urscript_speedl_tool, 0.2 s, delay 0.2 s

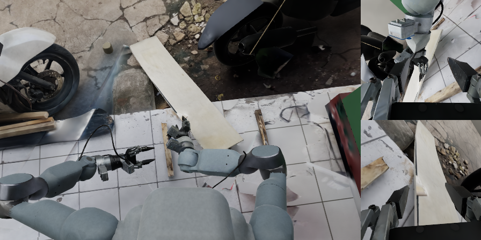R -12 1400 465, -12 59 80, 53 -64 55, 61. L -132 1283 272, 94 23 26, 1 73 -69, 60. Camera 1502, -1 95 32, 100 1 0

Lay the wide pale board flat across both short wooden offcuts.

speedl(in_tool([-0.039, -0.045, 0.011, -0.29, -0.02, -0.59]), a=5) # right
rq_move(126) # right
speedl(in_tool([0.000, 0.000, 0.000, 0.00, 0.00, 0.00]), a=5) # left
rq_move(105) # left
